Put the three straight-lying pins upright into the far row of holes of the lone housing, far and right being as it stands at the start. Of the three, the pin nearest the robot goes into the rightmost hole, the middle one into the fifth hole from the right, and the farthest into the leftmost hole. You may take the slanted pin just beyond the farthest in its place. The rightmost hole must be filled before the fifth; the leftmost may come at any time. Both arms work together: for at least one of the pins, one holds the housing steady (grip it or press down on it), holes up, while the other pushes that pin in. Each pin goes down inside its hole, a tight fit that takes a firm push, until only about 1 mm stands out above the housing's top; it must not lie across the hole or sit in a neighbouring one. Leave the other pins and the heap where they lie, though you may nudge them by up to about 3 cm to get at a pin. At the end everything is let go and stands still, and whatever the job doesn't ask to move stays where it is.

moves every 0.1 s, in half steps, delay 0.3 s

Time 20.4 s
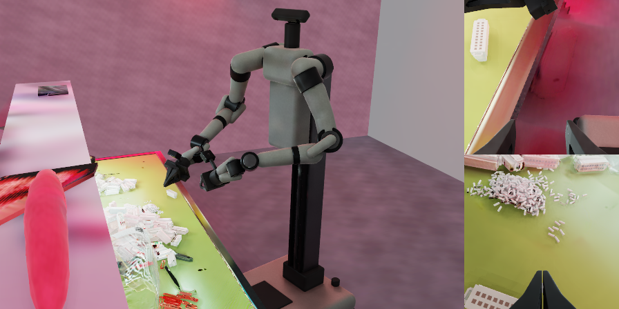C520 R433694694449545427415484549001e503634792 L471688683451558565579497561033e582633655

R518516513482514502500 L446512510501496506500
R509508519479516505500 L438518507500494507500
R509508514480514503500 L446520510501494506500
R507510515486512502500e550526479 L451510509501496506500
R502506514486512502500e549526476 L456508503501496506500
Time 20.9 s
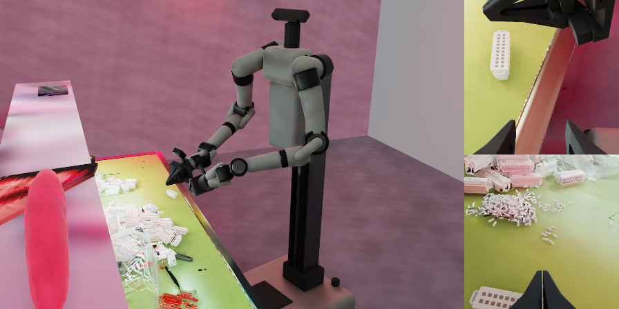C520 R434693697438528427422491562001e514640790 L459694685448556565577498564033e571636660

R509506509487508501500 L460508504499496504500
R511510505490506500500 L466508505
R509510504492504501500 L470504503499496504500
R506508505494504501500 L476502500
R504514498e522512479 L482504504
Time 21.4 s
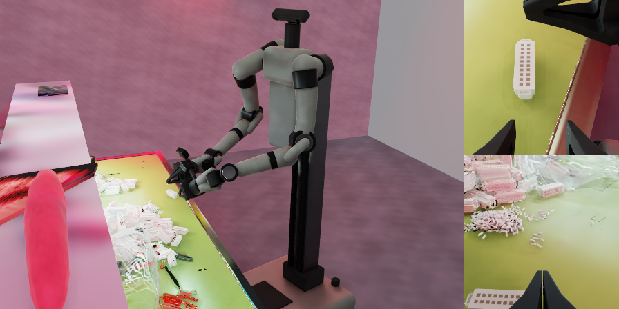C520 R434692700430517431429498571001e522644786 L450698687446555564575498566033e561637665

R502516494e520514475 L484504508
R504518491 L484502508
R503518492 L485502507
R500516493 L486502505
R500508493 L490502503
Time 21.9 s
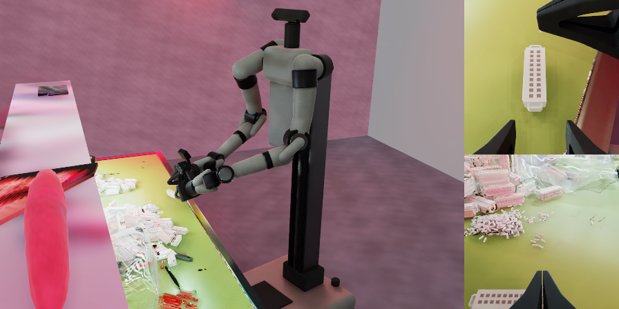C520 R435693700428514432431500572001e526646782 L447700688444554563574498567033e557637667

R501502496 L493498500
R501504498 L494498498
R501504498 L494498498
R501504498 L494498498
R501504498 L496498499
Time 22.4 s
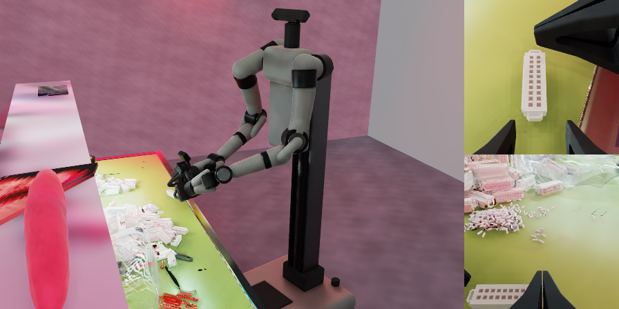C520 R435695699428514432432500573001e526647781 L445701689444554563574498567033e555637668

R503504500
R503504500
R503504500
hold
hold
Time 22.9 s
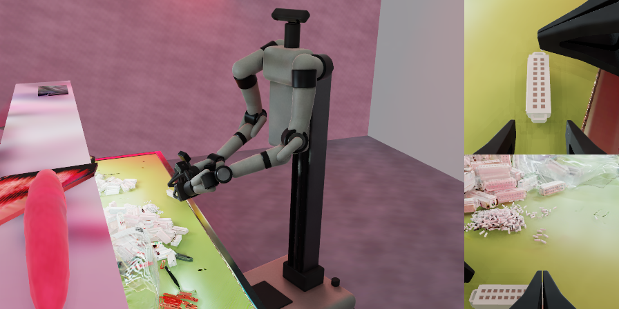C520 R435695699428514432431500572001e526647781 L445700689443554563574500567033e555637668

hold
R498504499 L496504505
R500504497 L491508509
R500504497 L490508510
R496500495 L491506509
R495500496 L492506504
R495500496 L494506505
R497502498e508506489 L495506504
R497502498e510506490 L496504502
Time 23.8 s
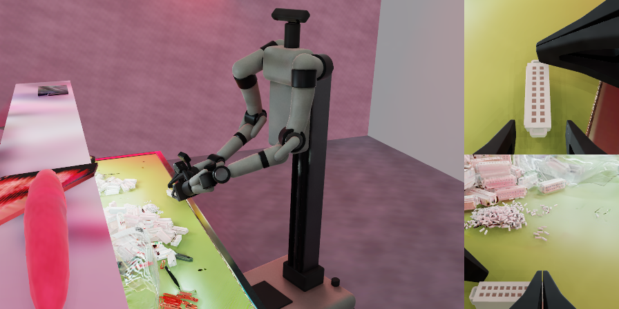C520 R435696699428515432431500572001e526647780 L443701691443554563574500567033e552636670

L498504499501500498494
R500504500 L500504497501500498494
R500504500 L502508497500500500488
R499504502 L506514499500500500488
R499506502 L507514497501500498488
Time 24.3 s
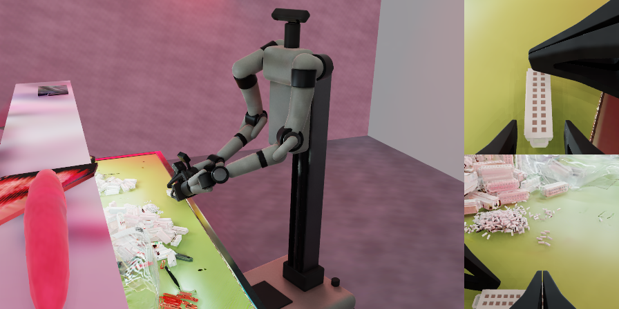C520 R435696697429514431431500572001e526647778 L442702692443554563574500567029e551636670

R499504502 L506510499501500498491
L506512499501500498494
L506510499501500498494
L506510499500500497504
L507510500
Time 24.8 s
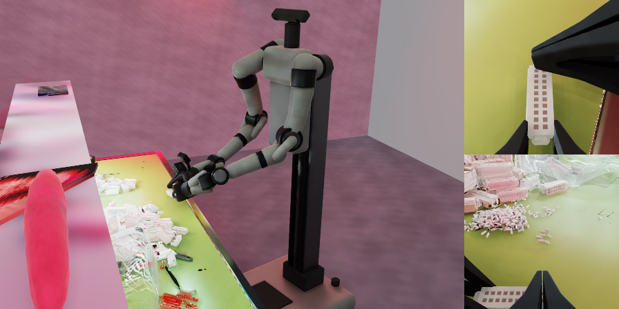C520 R435696697429514431431500572001e526647778 L442702691443553563574501567016e550636670

L504508501
L503506500
L503506500
L503504500
L503504500
L502504497
L502504497
L503504500
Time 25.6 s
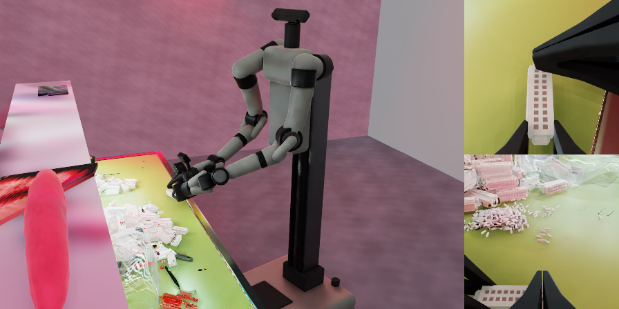C520 R435696697429514431431500572001e526647778 L442702691443553563574501567016e550636671

L503504500
L501504498
L501504498
L502504501
R500504497 L502504501
R498504499 L502504501
R498506499 L502504501
R498506499
R498506499
R498504499
R500504500
R500504500
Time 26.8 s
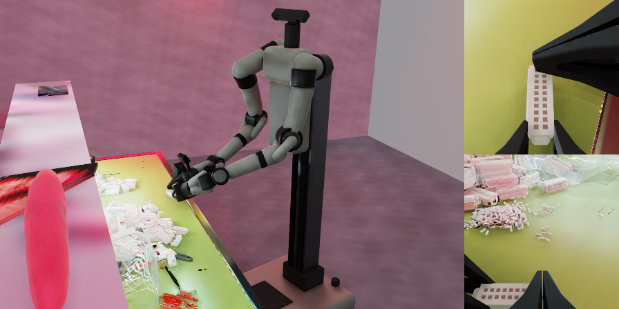C520 R435697697429515431431500572001e526648778 L442702691443553563574501567016e550636671

R500504500
hold
hold
hold
hold
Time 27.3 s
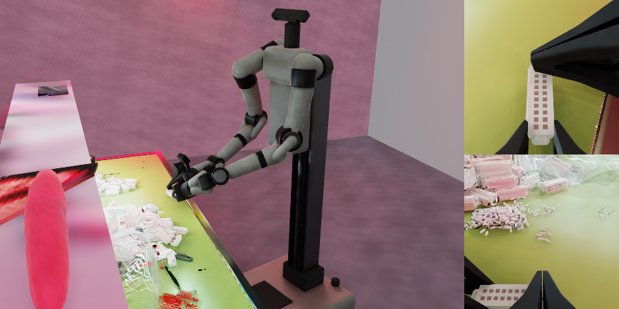C520 R435697697429514431431500572001e526648777 L442702691443553563574501567016e550636671

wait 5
R502506501
R503508502
R503510502
R503510502
R502512504
R504514505
R504514505
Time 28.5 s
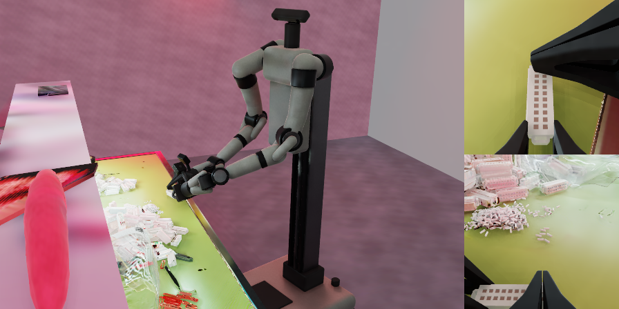C520 R435697697428513431431500572001e526648777 L442702691443553563574501567016e550636671

R504514505
R505512504
R504512505
R504512505
R505512504
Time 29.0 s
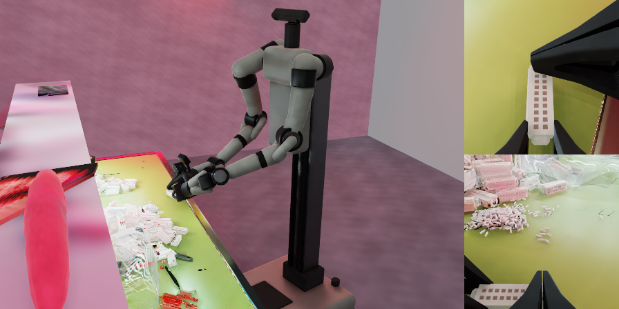C520 R434697697428513431431500572001e526648776 L442702691443553563574501567015e550636671

R505512504
R502512504
R503512502
R503510502
R503510502
R503510502
R503510502
R503510502
R503510502
R503510502
R503508502
R503508502
R503508502
R503508502
R505510504
R505512504
R505512504
R505512504
R505512504
R505512504
R505512504
R505512504
R505512504
R505512504
R505512504
R505512504
R505512504
R505512504
R505512504
R505512504501500498510
R505512504501500498510
R505512504501500498508
R504512505
R504512505
R504512505
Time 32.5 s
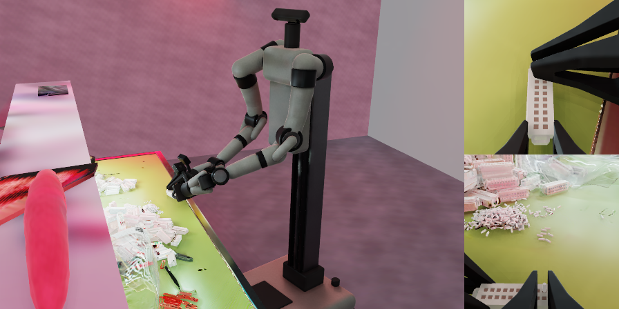C520 R435697697429512431431500572007e526648776 L442702691443553563574501567015e550636671

R497500500507500490500
R491486496514502483500
R491486496521502478500
R488484499521504478500
R491480496521502478500
R487478493521502478500e491502496
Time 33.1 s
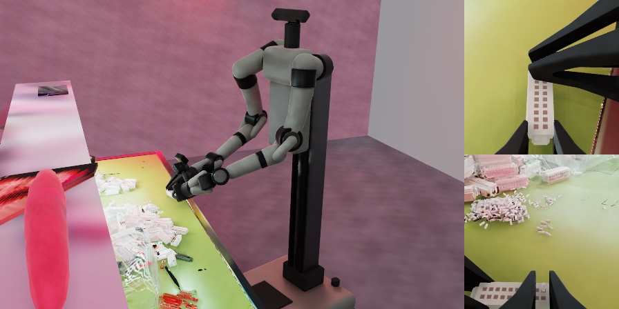C520 R434698697430525432430500572009e526647779 L442702691443553563574501567015e550636671

R487476491518502481500e492506484
R492476487513502485500
R491474486506500495500
R488476489
R488476489495500506500
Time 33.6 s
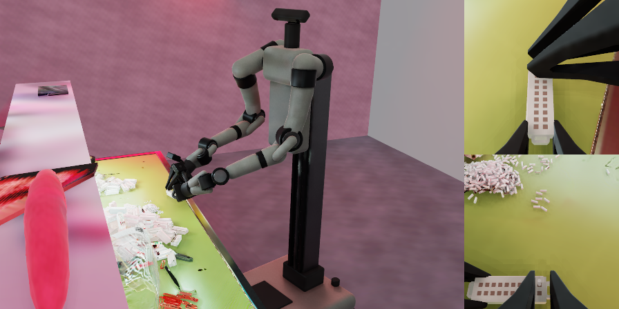C520 R434699697439554442432501573010e524646780 L442702691443553563574501567015e550636671

R488476489495500506500
R488474489495502506500
R488474489495502506500
R491480491495500504500
R493484493
R496492495
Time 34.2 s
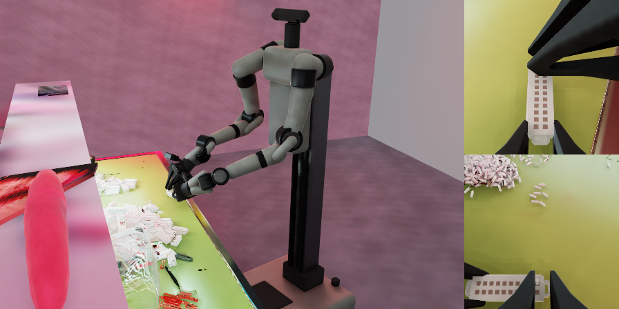C520 R434698698440558444432500573010e522646780 L442702691443553563574501567015e550636671

R500498497
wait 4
R501502498500500500495
R501504498500500500495
R501506498500500500495
R501508498e515508486
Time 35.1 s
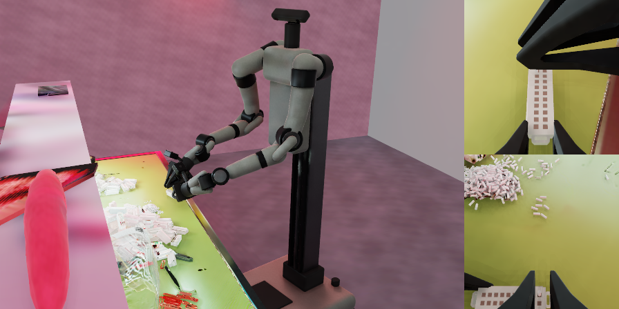C520 R433696697439556443432501573008e522646779 L442702691443553563574501567015e550636671

R501508498e515508486
R504512501
R504512505503500500504
R504512505
R505512504
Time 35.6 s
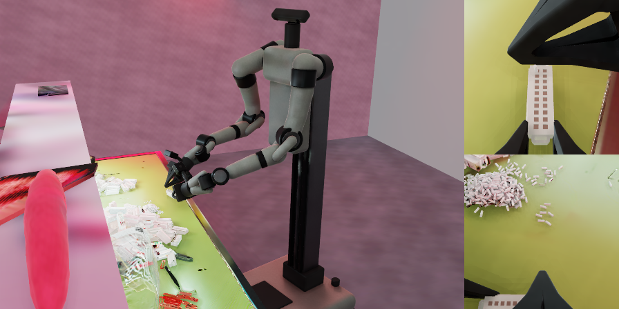C520 R433695695439554442432501573000e523647778 L442702691443553563574501567015e550636671

R503510502
R502508501
R502506501
hold
hold
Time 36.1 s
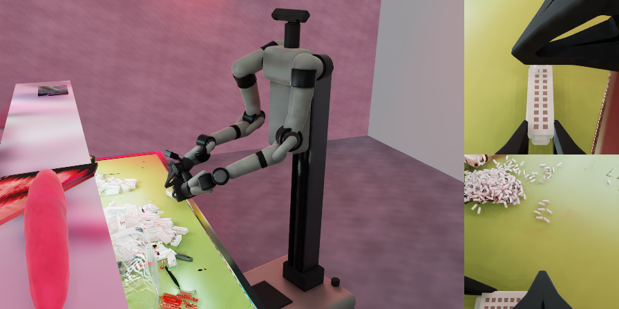C520 R433696696439555443432500573000e524647778 L442702691443553563574501567015e550636671

hold
R500504500
R500508500
R498510499
R497506498
R498504499e511506488
R502504501e514506491
R505508504
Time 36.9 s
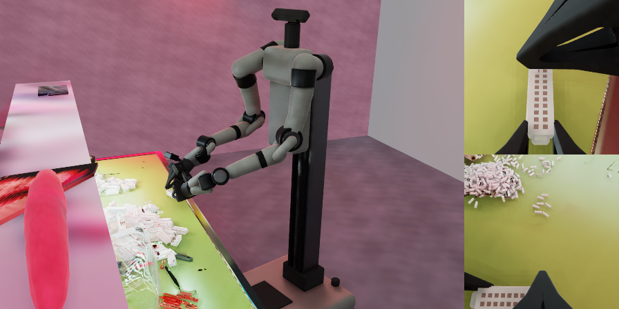C520 R433697696439555443432500573000e524647777 L442702691443553563574501567015e550636671

R506512505497500500500
R508516506494500505500
R509520509493502507500
R512526511494502505500
R513532512494500505500
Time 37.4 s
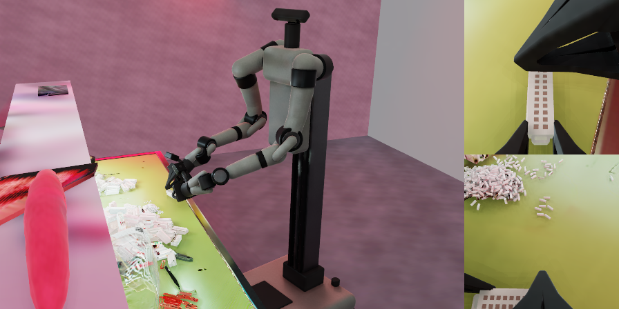C520 R433697695438552442432500573000e526648776 L442702691443553563574501567015e550636671

R517538514495500504500
R520546517499500502500
R523556519
R524564522505502494500
R524564522505502489500
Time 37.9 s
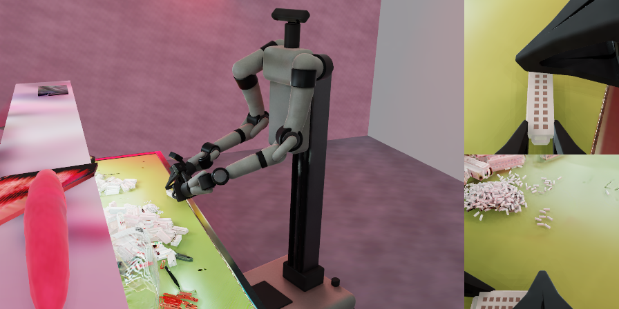C520 R433697695433540437432500573000e529648777 L442702691443553563574501567016e550636671

R524564522508500489500
R525562523509500487500
R524560522511502485500
R524560522511502485500
R524560522511502485500
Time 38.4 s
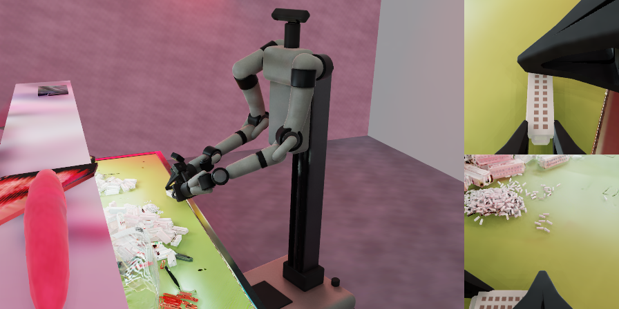C520 R433698695431534436432500573000e529648776 L441702691443553563574501567015e550636671

R524560522509500487500
R517540517509500487500
R512522511509502487500
R511524513510502490500
R511524513506500492500
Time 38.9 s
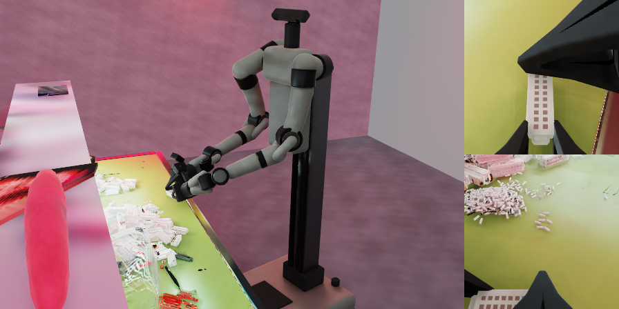C520 R433698695432535436432500573000e529648776 L441702691443553563574501567015e550636671

R511524513505500494500
R511524513506502495500
R511524513505502496500
R511524513504502495500
R509524511504502495500
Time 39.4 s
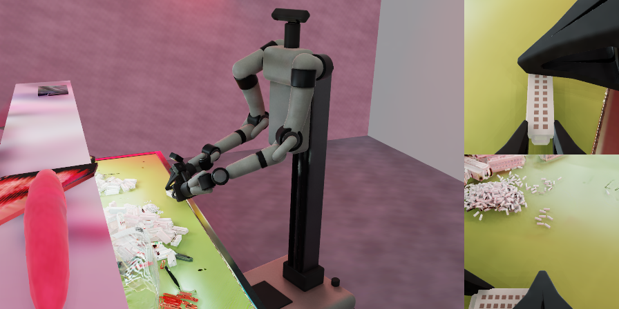C520 R433698695433539437432501573000e529648776 L441702691443553563574501567015e550636671

R509524511505502496500
R511524513505500496500
R509524511504502495500
R509524511504502495500
R510524510504502495500
R510524510504502495500
R516540516505502496500
R520554520505502496500
R524564522505502494500
R524564522507502490500
R524562522509502487500
R524562522512502487500
R524562522512502487500
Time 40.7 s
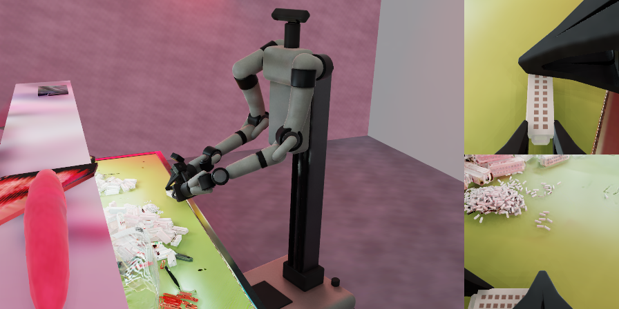C520 R433698695431534436432500573000e529648776 L441702691443553563574501567015e550636671

R524562522511502485500
R524562522509502487500
R525562520509502487500
R524560522511502485500
R524560522512502487500
R524560522512502487500
R524560522511502485500
R524560522511502485500
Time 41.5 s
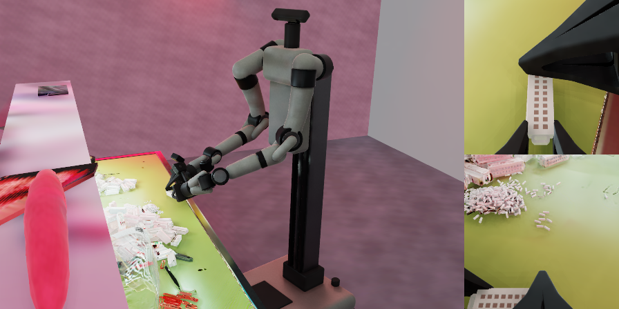C520 R433698695431534436432500573000e529648775 L441702691443553563574501567015e550636671

R526560521511502485500
R526560521512502487500
R525560520509502487500
R515540516509502487500
R509518509511502485500
R509520509511500488500 L502502497 B501501494
R508522509505500494500 L502502494 B501501492
R508520509 L502502494 B501501492
R508520509 L501502496
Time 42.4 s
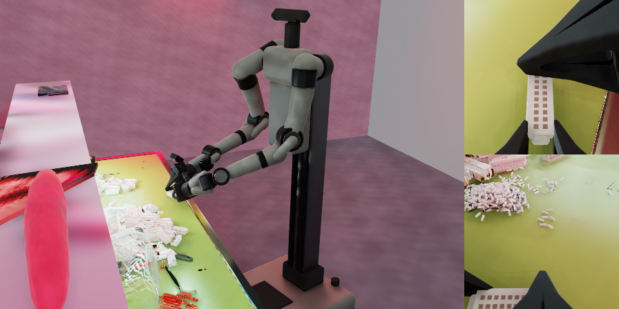C520 R433698695433539437431500573000e529648775 L442702690442553562573501568015e551636671

R509522509
R509522509
R507520508
R509520509
R509520509
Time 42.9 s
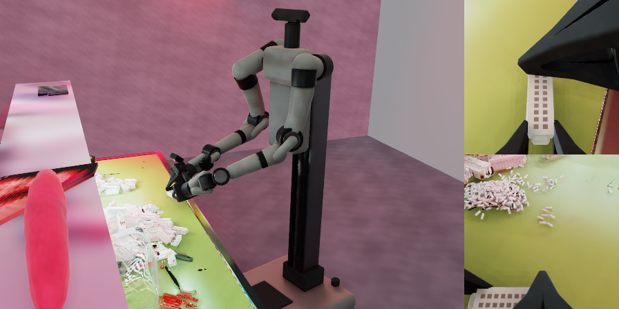C520 R434698695433539437432501573000e529648776 L442702690442553562574501567015e551636670

R507520507
R507520507
R509520509
R509520509
R515540513
R521556518
R525566523506502495500
R525566523509502491500
R525566523509502487500
R525566523511500485500
R525566523511500485500
R525566523511500485500
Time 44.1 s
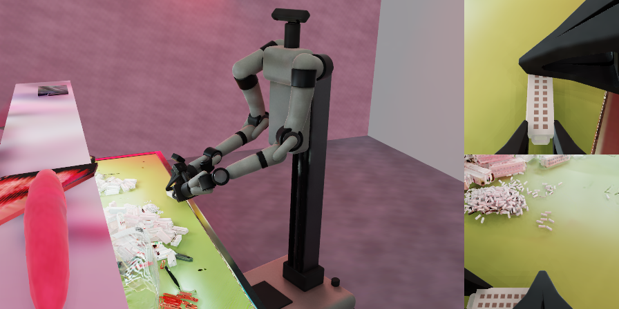C520 R433698695431534436432500573000e529648775 L442703691443553562574501567015e550636670

R526566522511500485500
R528566523511500485500 B500500494
R528568523511500486500 B500500492
R527568520511500486500 L501502496 B500500490
R519544512511500486500 L502502494 B500500488
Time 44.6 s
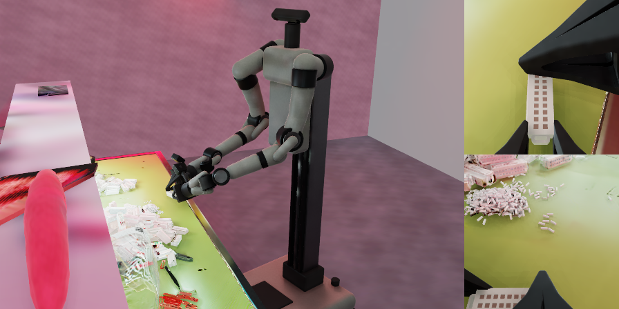C520 R433698694431533435431500573000e529648775 L442702690442553562573501568015e551636670

R509518504511500486500 L502502494 B500500486
R508520506510500487500 L503502492 B500501485
R508522506506500492500 L502502491 B500501483
R509522504505500494500 L502502491 B501500482
R508522506504500495500 L502502491 B501500484
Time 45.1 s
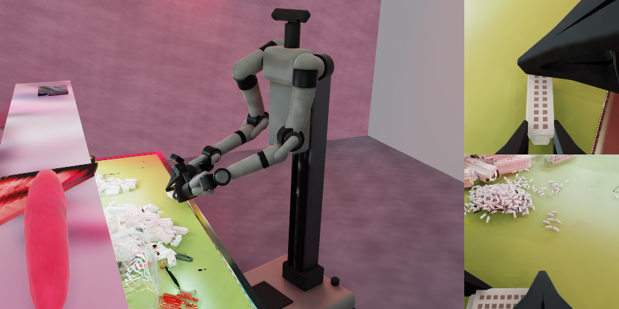C520 R434698693433538436431500572000e528648775 L442702689441553561572501569015e551636670

R508520509 L501502496 B500501491
R509522512504502495500 L498502503 B500500495
R509522512504502495500 L498502506
R509522512504502495500 L498502506
R509522511504502495500 L498502506
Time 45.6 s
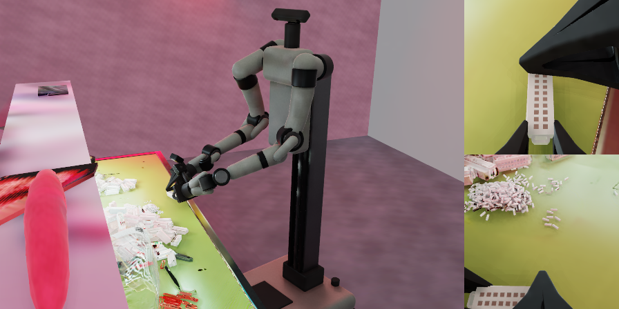C520 R434698694434539436431501572000e529648775 L442702689442553562574501567015e551636670

R509522511504502495500 L498502506
R509522511504502495500 L498502506
R509522511504502495500 L498502506
R509522511504502495500 L498502506
R509522511504502495500 L498502506
R515540516504502495500 L498502506
R519556521504502495500 L496502505
R522568524505504494500 L498502506
R521566525509504491500 L498502506
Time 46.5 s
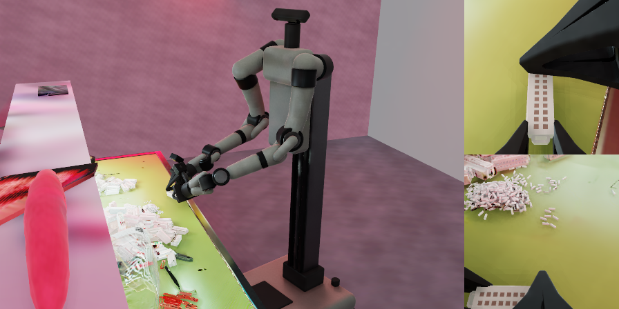C520 R434698694433539436431501572000e529648775 L442702689443553562574501567015e551636670

R524566525511502488500 L498500506
R524566525512502487500 L498500506
R524566525512502487500 L498500506
R524566525511502485500 L498500506
R524564525511502485500 L498500506
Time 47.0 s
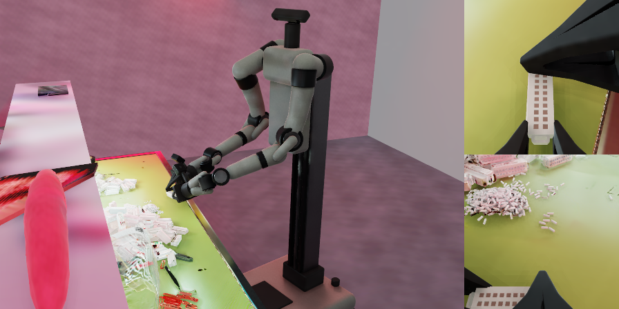C520 R434698694431534436432500573000e529648775 L442703689442553562574501568015e550636670

R524566525511502485500 L499500504
R525566523512502487500 L500502503 B500500495
R526566522512502487500 L500502503 B500500493
R517542515511502486500 B500500492
R507518508511500486500 B500500490
R508520506510500487500 L504502498 B500500488
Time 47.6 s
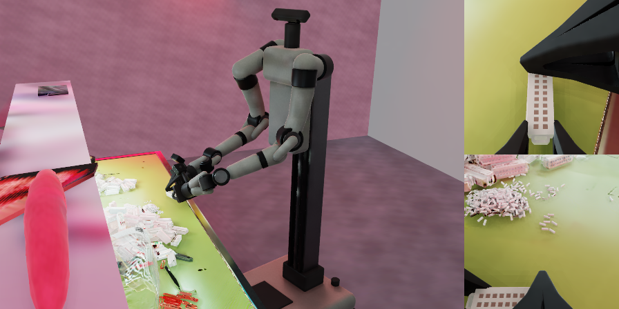C520 R433698694431534436432500573000e529648775 L442702689442553562573501568015e551636670

R508520506506500492500 L504502495 B500500487
R508520506504500495500 L505502494 B500500487
R507520508 L502502497 B500500492
R510522507
R508522509
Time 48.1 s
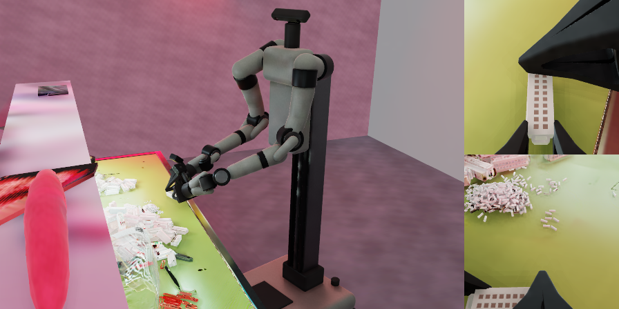C520 R433698694433539437431500573000e528648775 L442702689441553561573501569015e551636670

R509522509 L502502504
R509522509
R509522509
R509522509 L500502503
R509520509
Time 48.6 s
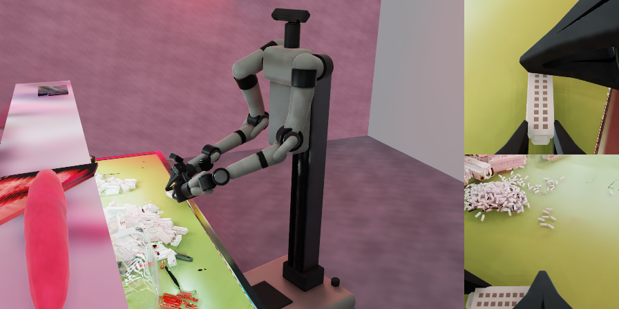C520 R433698694433539437432500573000e529648775 L442702690442553562573501568015e551636670

R509522509
R509522509
R504512505 L500500503
R502506501 L499498504
R498498496 L499498504
R495490494 L499496504
R494480495 L499496504
R492470497 L499496504
R491468496510492500514 L499496504503500500518
R487466491520482500509 L499496504503500500518
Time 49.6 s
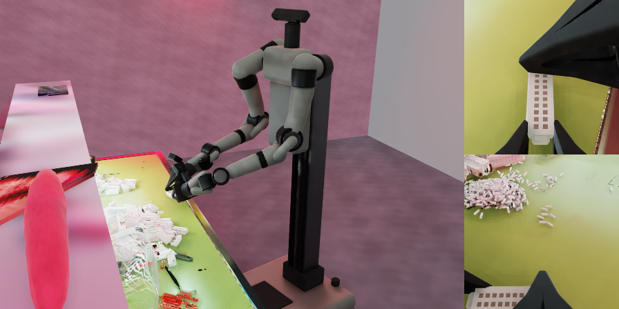C520 R433698695434543438432501573000e528648775 L442702690442553562573501568015e551636670

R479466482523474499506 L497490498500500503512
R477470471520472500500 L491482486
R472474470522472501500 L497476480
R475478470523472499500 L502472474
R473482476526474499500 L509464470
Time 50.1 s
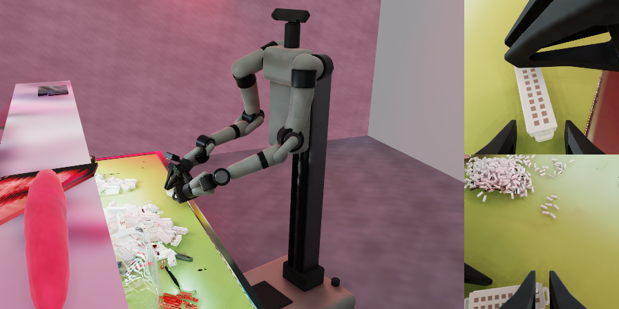C520 R433697695444556439424494564009e521646779 L444704692444554563574499567032e552636670

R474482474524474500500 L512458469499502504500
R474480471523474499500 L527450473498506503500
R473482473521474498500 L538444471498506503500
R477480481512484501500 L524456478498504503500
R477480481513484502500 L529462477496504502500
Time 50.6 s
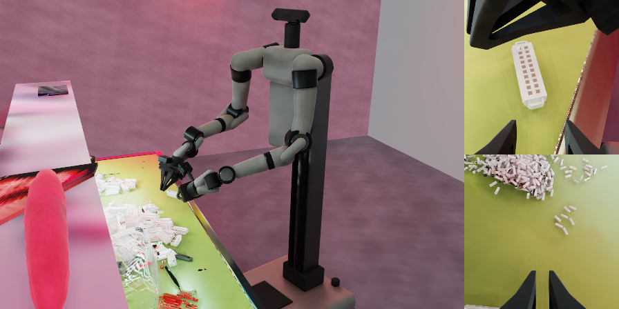C520 R430697691462573443411486543008e504640779 L450701688446555563575498566032e559637666

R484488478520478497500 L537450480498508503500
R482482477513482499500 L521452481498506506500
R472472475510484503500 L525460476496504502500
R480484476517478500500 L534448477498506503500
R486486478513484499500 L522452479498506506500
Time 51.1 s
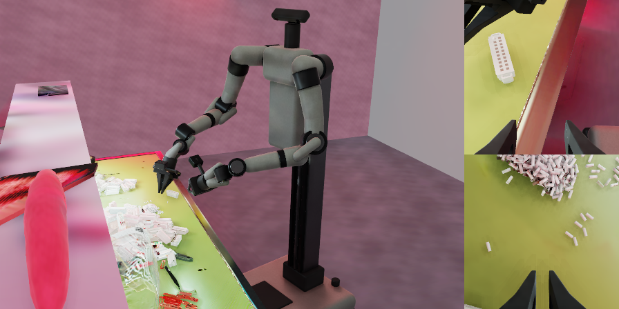C520 R428698688475584451404485524008e491632775 L461693684451557566579498561032e571636659

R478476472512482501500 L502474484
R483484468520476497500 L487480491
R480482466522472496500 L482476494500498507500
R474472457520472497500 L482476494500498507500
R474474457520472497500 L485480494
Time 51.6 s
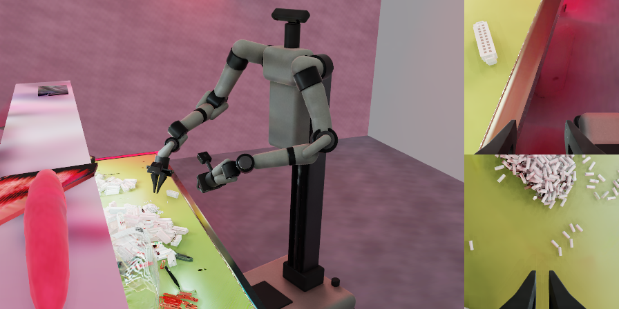C520 R424699688484592463401486508008e482624768 L469689682454559567581498558032e578633654

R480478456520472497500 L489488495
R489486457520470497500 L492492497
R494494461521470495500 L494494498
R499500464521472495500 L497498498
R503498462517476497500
